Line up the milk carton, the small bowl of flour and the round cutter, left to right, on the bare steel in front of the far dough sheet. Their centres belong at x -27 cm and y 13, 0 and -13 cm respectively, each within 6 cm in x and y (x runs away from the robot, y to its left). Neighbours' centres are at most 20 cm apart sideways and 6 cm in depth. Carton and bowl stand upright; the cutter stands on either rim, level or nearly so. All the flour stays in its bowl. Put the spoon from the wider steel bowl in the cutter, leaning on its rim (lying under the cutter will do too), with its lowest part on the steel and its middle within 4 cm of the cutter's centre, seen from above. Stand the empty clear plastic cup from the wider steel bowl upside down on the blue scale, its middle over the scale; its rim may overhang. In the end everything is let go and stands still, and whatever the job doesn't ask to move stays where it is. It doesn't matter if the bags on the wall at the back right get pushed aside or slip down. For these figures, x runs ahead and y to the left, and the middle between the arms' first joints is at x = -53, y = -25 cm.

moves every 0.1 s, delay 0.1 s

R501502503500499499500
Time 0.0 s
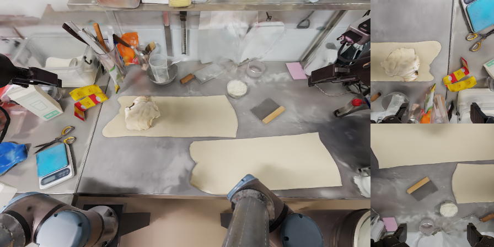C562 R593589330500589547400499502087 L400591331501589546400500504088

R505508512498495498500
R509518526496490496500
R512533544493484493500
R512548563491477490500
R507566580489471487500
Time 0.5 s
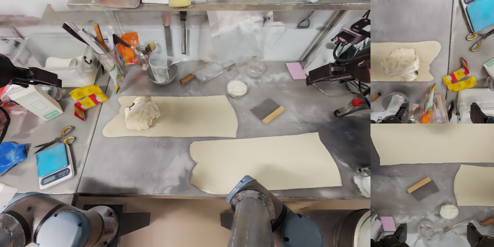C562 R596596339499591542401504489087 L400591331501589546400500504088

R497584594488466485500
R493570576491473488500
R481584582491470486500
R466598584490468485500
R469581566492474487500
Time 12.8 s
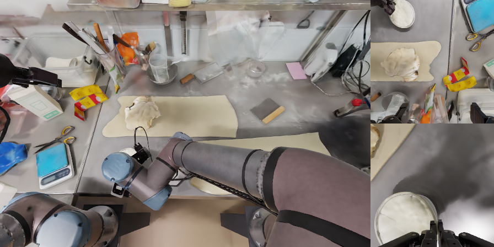C562 R442683292483597519564525427004 L400591331501589546400500504088

R502502499500500500511
R502501499500500500511
R502493499500500500506
R503485497
R503468496
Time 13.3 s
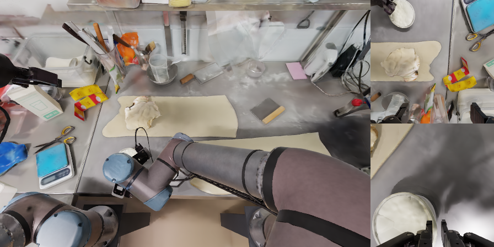C562 R443683292484597519564525427015 L400591331501589546400500504088

R504454496
R503442497500500500511
R501432498500500500511
R500437499500500500514
R499444500500500500514
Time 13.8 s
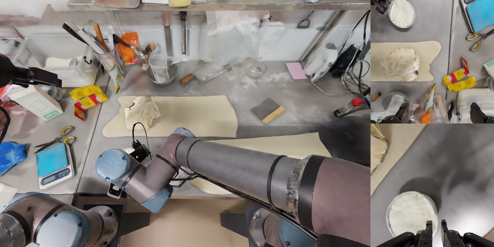C562 R444669291484597519564524427022 L400591331501589546400500504088

R499460500500500500508
R499474500
R499484501
R499491501
R499494501
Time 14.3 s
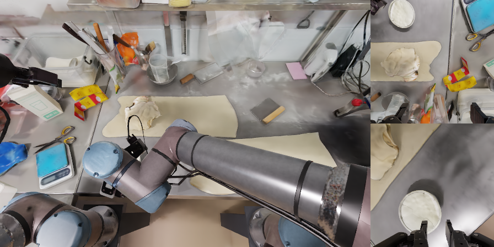C562 R444660290484597518564524427029 L400591331501589546400500504088

R499496501
R499498501
hold
hold
hold
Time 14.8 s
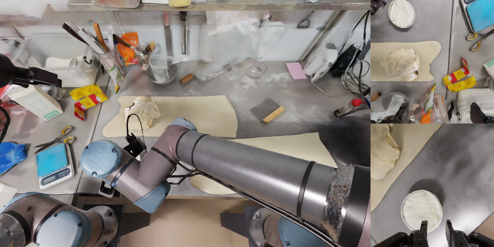C562 R444659291484597519564525427029 L400591331501589546400500504088

hold
R499501504500502501500
R493499517500507503500
R486496537500514505500
R477493562500523508500
R470489589500533512500
R467488614500541515500
R468487638499549518500
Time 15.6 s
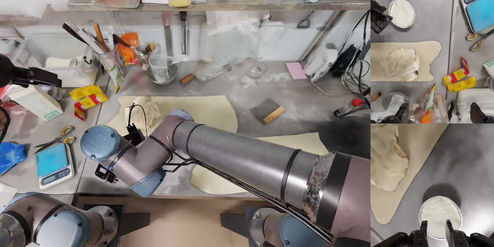C562 R438656308481595523545529416029 L400591331501589546400500504088

R477490612499539515500
R482491626499543517500
R490492640499546519500
R494494613500537516500
R502495630500542518500
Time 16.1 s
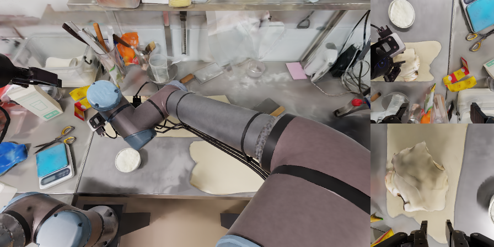C562 R432653347477592533496533406029 L400591331501589546400500504088

R511496642500546520500
R511498615500537517500
R520499627500541519500
R529501631500542521500
R526501604500533517500
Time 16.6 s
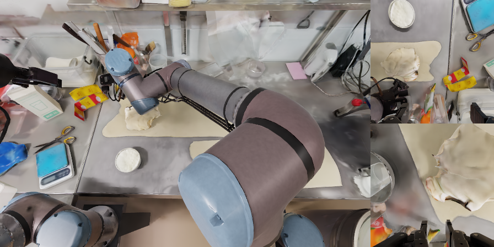C562 R435652384476587543452528417029 L400591331501589546400500504088

R533502608500534518500
R537503605500533518500
R541504602500533518500
R539505591500529516500
R532504570500523512500
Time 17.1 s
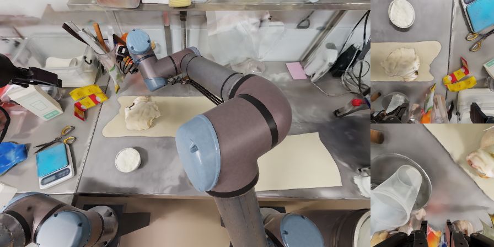C562 R446652417477582553422516440029 L400591331501589546400500504088

R522504546500515508500
R513503526500509505500
R507503513500505502500
R504502506
R502502503
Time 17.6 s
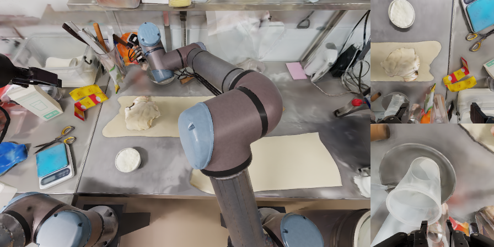C562 R452652427478580556414511450029 L400591331501589546400500504088

R501502502
R500502501
hold
hold
hold
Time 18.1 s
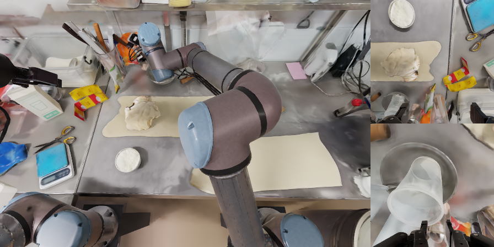C562 R452653428479580556413511451029 L400591331501589546400500504088

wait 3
R497502496501499500500
R495505492
R494510491
R495513491502500500500
R497516493
R499519496
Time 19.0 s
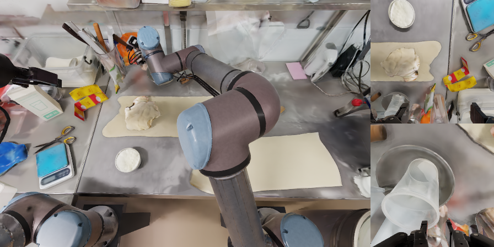C562 R450655426478580557414512451029 L400591331501589546400500504088

R500520498
R501520499
R502518499
R502516500
R502512500
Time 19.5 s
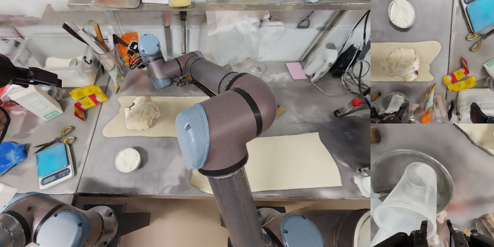C562 R450661426478579557414512451029 L400591331501589546400500504088

R502508500
R501505500500500500470
R501503500500500500470
R501502500500500500470
hold
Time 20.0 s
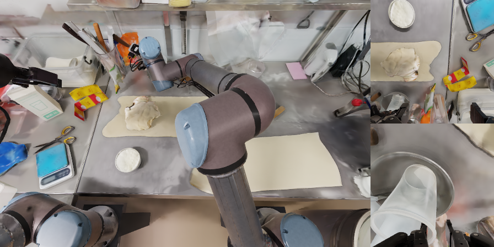C562 R451662425478579557414512451020 L400591331501589546400500504088

R501501500500500500480
R501501500500500500493
R501501500500500500495
R500501500499500500495
R500501500499500500495
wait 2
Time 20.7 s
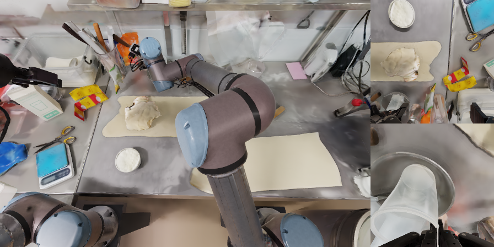C562 R451663426478579557414512451004 L400591331501589546400500504088

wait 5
R500500500
R500492500
R500484499
R506470492
R511457485
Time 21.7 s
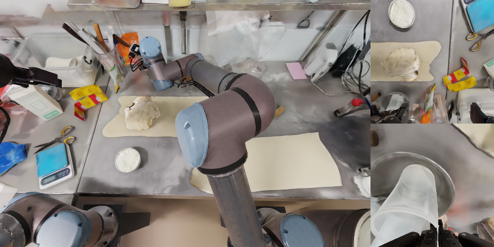C562 R451662425479580556414512451004 L400591331501589546400500504088

R520448474
R527448464
R527455464
R525462467
R517473477
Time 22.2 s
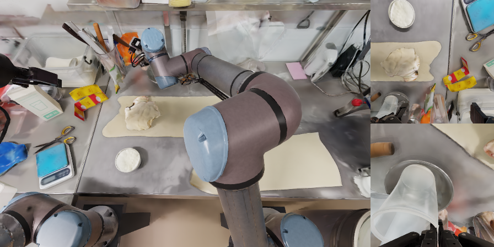C562 R458649417479580556414511451004 L400591331501589546400500504088

R511481485
R506488492
R503492496
R501494498
R500494500
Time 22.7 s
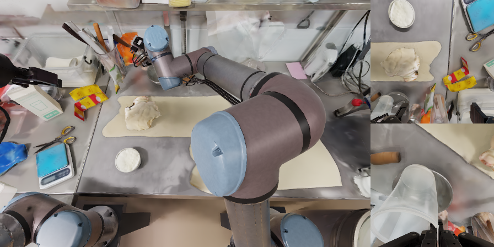C562 R460645413479580556414511451004 L400591331501589546400500504088

R500495500
R499496500
R499498500
hold
hold
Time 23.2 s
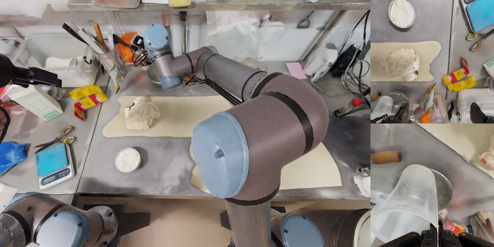C562 R460644413478580557414512451004 L400591331501589546400500504088

hold
R499500500500500501496
R498498499500502504496
R497496496498504508496
R495494492497506514496
R494491487495509519496
R492487483493511525496
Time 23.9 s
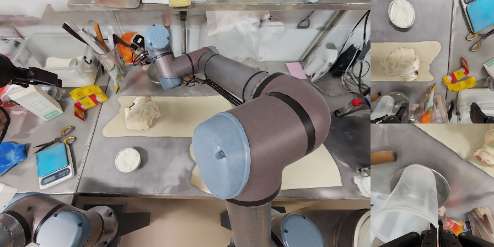C562 R459643412474578557411504454004 L400591331501589546400500504088

R491483479490514529496
R490479474488515534496
R489476470485516537496
R489472465482516540496
R489468461480516541496
